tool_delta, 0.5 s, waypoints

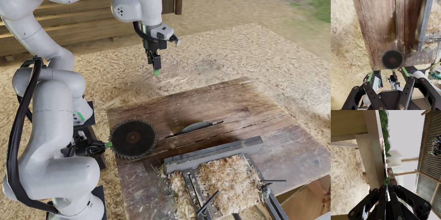R -301 895 600, 94 2 34, 2 -100 1, 4. L -56 523 764, 0 100 0, 34 0 -94, 88. Camera 899, 0 72 69, 100 0 0

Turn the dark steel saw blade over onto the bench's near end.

R500502499497500500496 L500500501500500500499
